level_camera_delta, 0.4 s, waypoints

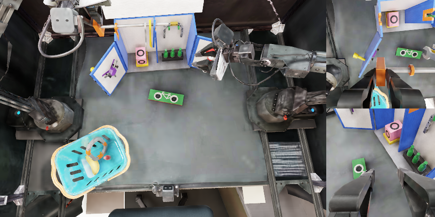R 112 569 325, -80 54 27, 34 4 94, 30. L -192 436 365, 7 100 -1, 100 -7 -1, 14. Camera 814, -1 97 25, 100 1 0

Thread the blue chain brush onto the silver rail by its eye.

R504494523492508482505 L485549519500494504486
